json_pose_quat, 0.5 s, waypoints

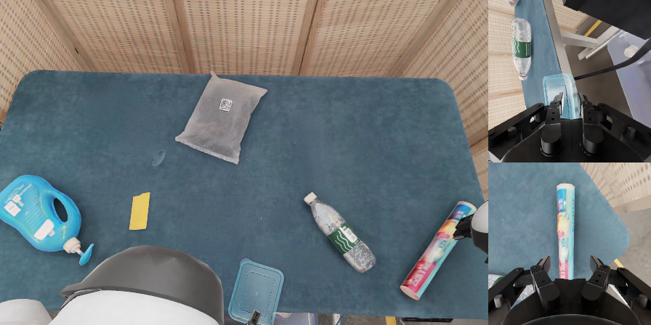R 323 -494 146, -1 -1 -100, -57 -82 1, 68. L 103 -43 9, 76 -29 -58, -54 20 -82, 24. Camera 168 -4 834, 38 4 -93, 14 -99 1
{"right": {"position": [0.323, -0.494, 0.146], "rotation": [0.006, 0.954, -0.300, -0.002], "gripper": 0.068}, "left": {"position": [0.103, -0.043, 0.009], "rotation": [0.258, -0.506, 0.730, -0.380], "gripper": 0.024}}

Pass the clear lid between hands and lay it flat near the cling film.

{"right": {"position": [0.344, -0.430, 0.166], "rotation": [0.021, 0.967, -0.255, -0.016], "gripper": 0.045}, "left": {"position": [0.113, -0.041, 0.059], "rotation": [0.301, -0.488, 0.706, -0.415], "gripper": 0.000}}
